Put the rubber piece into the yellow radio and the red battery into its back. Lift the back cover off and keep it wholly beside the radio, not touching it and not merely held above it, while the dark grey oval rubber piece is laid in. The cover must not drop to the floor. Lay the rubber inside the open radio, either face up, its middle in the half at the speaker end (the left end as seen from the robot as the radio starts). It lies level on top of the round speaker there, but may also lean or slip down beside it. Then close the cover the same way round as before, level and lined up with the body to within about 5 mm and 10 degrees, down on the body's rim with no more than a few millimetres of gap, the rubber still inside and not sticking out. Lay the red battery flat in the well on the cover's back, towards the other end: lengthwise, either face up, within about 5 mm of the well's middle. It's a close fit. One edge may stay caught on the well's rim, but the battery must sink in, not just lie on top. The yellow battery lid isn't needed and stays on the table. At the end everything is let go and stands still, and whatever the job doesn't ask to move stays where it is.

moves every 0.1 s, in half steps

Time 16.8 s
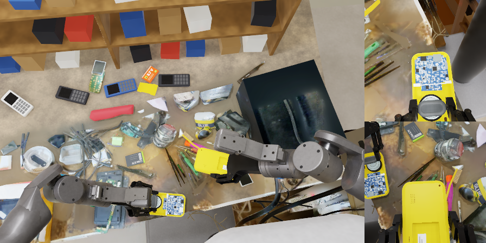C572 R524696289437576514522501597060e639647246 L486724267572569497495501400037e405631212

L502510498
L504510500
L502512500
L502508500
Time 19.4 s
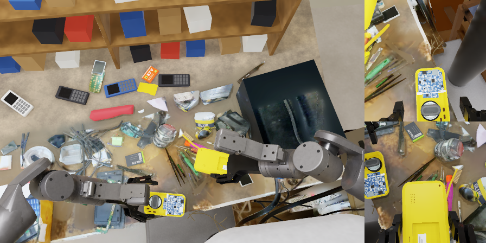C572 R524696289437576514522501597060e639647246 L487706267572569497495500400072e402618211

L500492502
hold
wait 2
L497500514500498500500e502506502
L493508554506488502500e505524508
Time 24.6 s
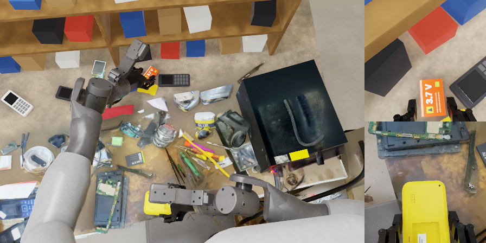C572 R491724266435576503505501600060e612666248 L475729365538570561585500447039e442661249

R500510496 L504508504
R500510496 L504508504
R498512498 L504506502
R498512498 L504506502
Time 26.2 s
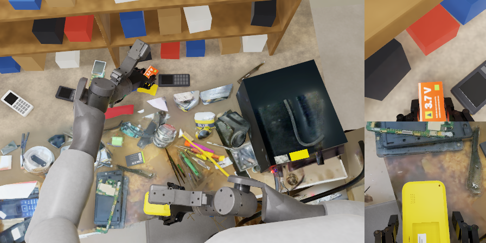C572 R490726266435576503505501600071e611667248 L476731366538570561585500447032e444661250

L500500500500500500495
L500500500500500500495
L500500500500500500495
L500500500500500500505
R500494500 L500488498
R500488500 L500476494
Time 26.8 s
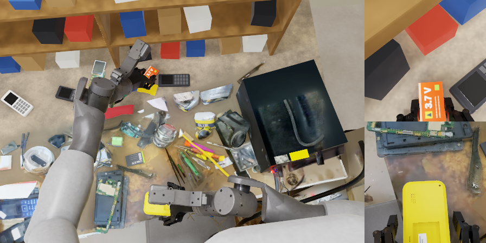C572 R490726266436576503505501600072e611667248 L477730366538570561585500447032e443661250

R500484500 L500468494
R500482502 L500468496
R502484502 L500468496
R502484504 L498468496
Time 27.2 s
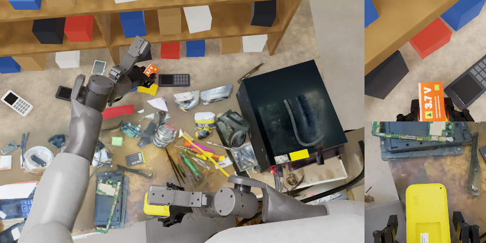C572 R490723265435576503505501600072e611667248 L477724365538570561585500447032e441661248

R504484506 L498470494
R502488506 L498478496
R502488504 L498478498
R502486502 L498472496
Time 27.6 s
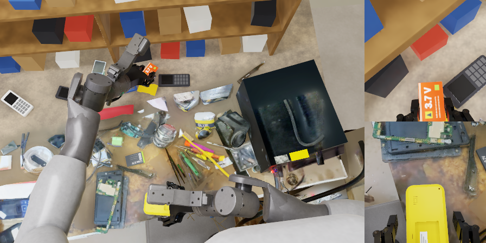C572 R490720265436576503505501600072e611666248 L477719363538570561585500447032e439661246

R502482502 L498468496
R502484504 L498468496
R502484504 L498468494
R502482504 L500468494
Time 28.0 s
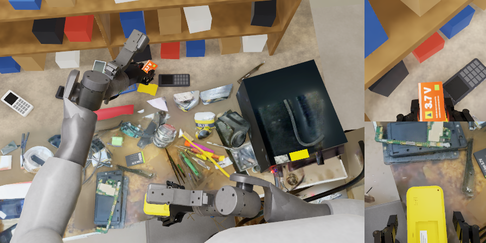C572 R490717265436576503505501600072e612666249 L477713362538570561585500447032e437660245

R502482502 L500470494
R502488504 L498478498
R502494502e503494514 L498488500
Re503494512 L498494500
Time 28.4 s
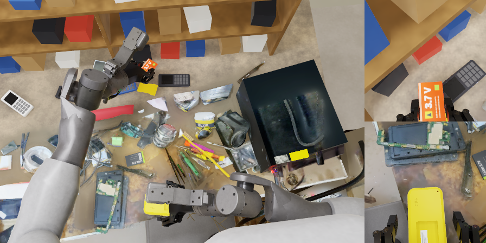C572 R490715265435576503506501600072e612666250 L477710361538570561585500447032e436660244

R502500504 L498496502
L496498502
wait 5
R508498504e506498496
R527490520496504502500e524492494
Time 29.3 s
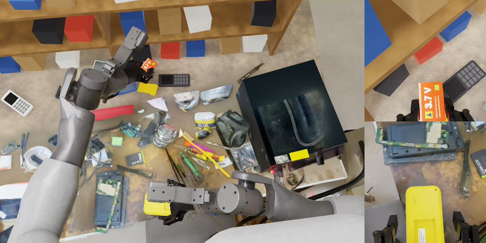C572 R492715267435576503506501600072e614665250 L477710361538570561585500447032e436660244

R552478541494508504500e547482487
R577466557494508506500e565472480
R594454566494508506500e576460477
R610444569498506504500e582450475
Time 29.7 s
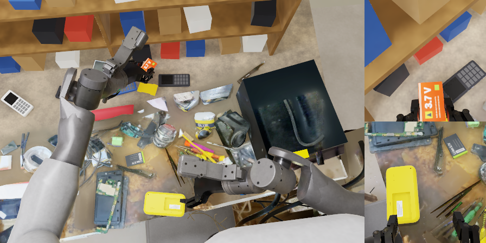C572 R508707278433574501510507599072e626658246 L477710361538570561585500447032e436660244

R614434559504500502500e580442473
R611430545506496498500e576436475
R600432530508492495500e563436480
R585440517508490493500e551440483
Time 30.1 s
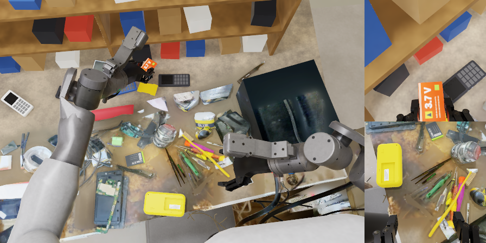C572 R529693285433575501505503600072e640646242 L477710361538570561585500447032e436660244

R564454508508492493500e539452486
R538472502504494496500e523470491
R514490499e508488495
hold
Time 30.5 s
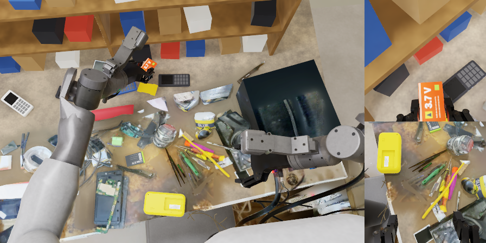C572 R536688286435576500501500600072e645640241 L477710361538570561585500447032e436660244

hold
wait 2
L499500492502504500500e493500492
L496500472508514504500e474496472
L498506436511526509500e451488447
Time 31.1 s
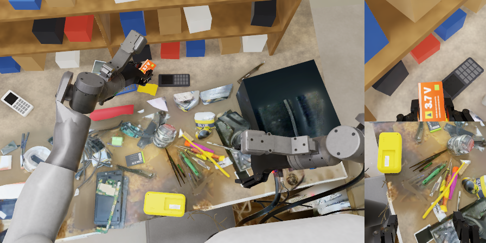C572 R536688286435576500501501600072e645640241 L476709360540568562583502444032e434659242

L509514392511540513500e433476426
L526522347507556512500e421460413
L542526304501568512500e420442407
L553528267495572510500e424426409
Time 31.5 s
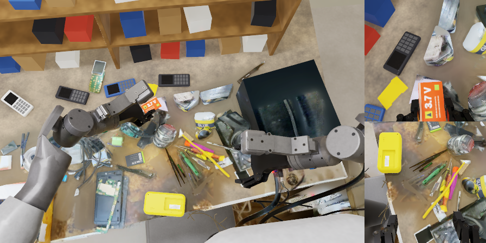C572 R536688286435576500501501600072e645640240 L482712326558568544550513414032e417649224

L560524239490576505500e431414418
L555514233482574501500e444410432
L542502254480564499500e459416451
L528492303482548497500e472430466
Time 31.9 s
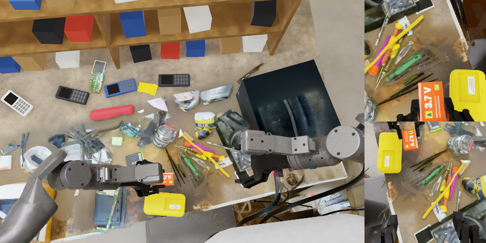C572 R536688286435576500501501600072e645640240 L491713281570571509508505400032e406634212

L516492375488530497500e485456483
L507496448494512500500e494482494
L503500484
L502500494
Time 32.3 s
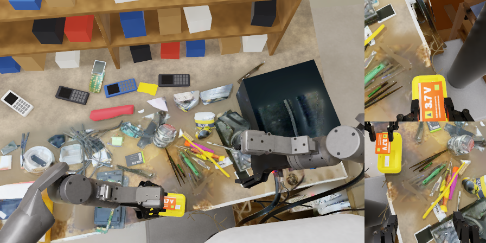C572 R536688286435576500501501600072e645640240 L493712266571571496495499400032e404628210

L502500496
L504500496
L504500496
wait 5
L504510500
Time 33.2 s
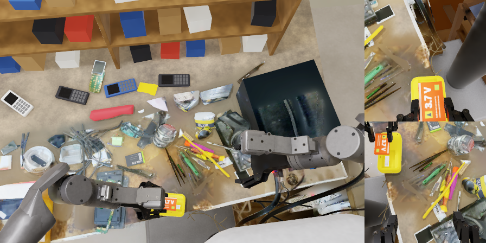C572 R536688286435576500501501600072e645640240 L494712265571570496495499400032e405629210

L506518500
L506520502
L504520502
L504518502
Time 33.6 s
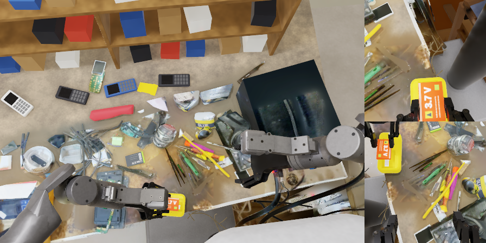C572 R536688286435576500501501600072e645640240 L495716265571570496495499400032e406632210

L504516502
L504514502
L504512502
L502510502
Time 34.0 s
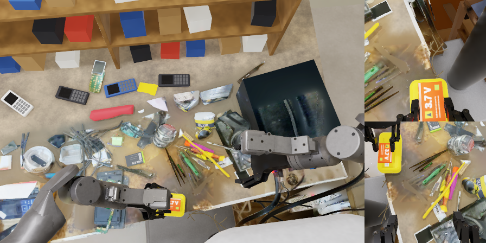C572 R536688286435576500501501600072e645640240 L496718265571570496495499400032e407635210

L502510502
L502510504
L502510504
L500510502
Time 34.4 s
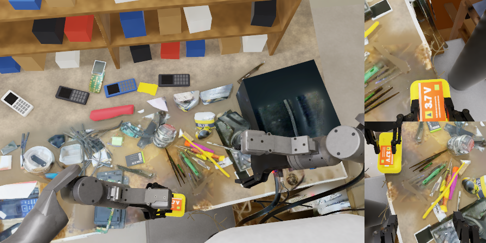C572 R536688286435576500501501600072e645640240 L497720266571570496495499400032e407636211

L500508500
L502508502
L502510502
L502510502
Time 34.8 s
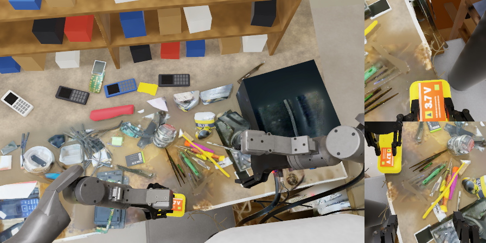C572 R536688286435576500501501600072e645640240 L497722266571570496495499400032e408637211

L502510502
L502508502
L500508502
L500506502
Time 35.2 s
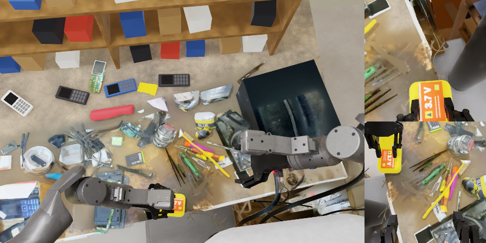C572 R536688286435576500501501600072e645640240 L498723266571570496495499400032e409639211

L500504502
hold
L498502502
L498502502
L498502502
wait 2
L496502502
L496502502
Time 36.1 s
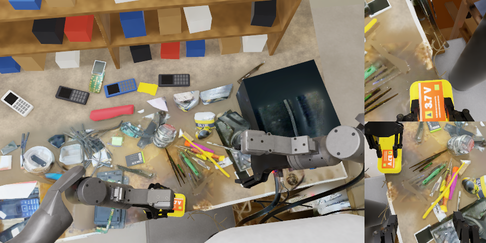C572 R536688286435576500501501600072e645640240 L498724266571570496495499400032e409639211

hold
hold
hold
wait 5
L500498500500500500514
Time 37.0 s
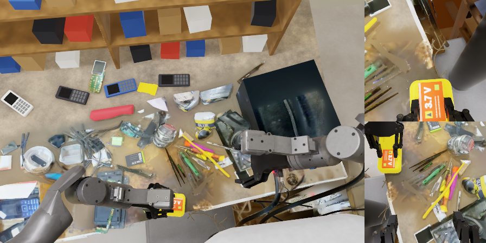C572 R536688286435576500501501600072e645640240 L498724266571570496495499400034e409639211

L500498500500500500513
L500498500500500500509
hold
hold
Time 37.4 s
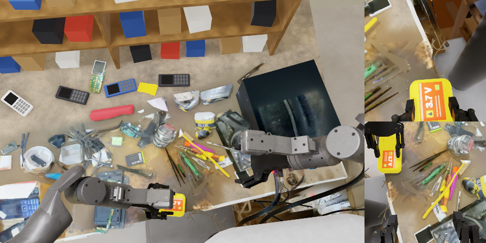C572 R536688286435576500501501600072e645640240 L497724266571570496495499400044e409638211

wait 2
L500488500
L500476500
L500472500
L500472500
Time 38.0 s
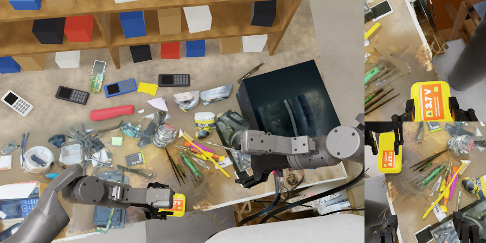C572 R536688286435576500501501600072e645640240 L497719266571570496495499400044e407636211

L500470500
L500470502
L500470502
L500474500
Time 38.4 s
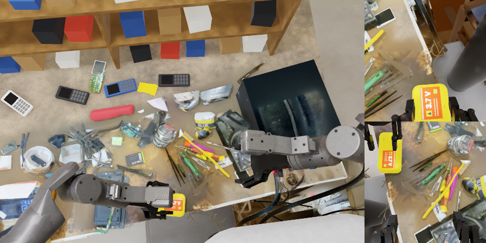C572 R536688286435576500501501600072e645640240 L498714266571570496495499400044e406633211

L500486500
L500496500
hold
hold
L487488521e500498506
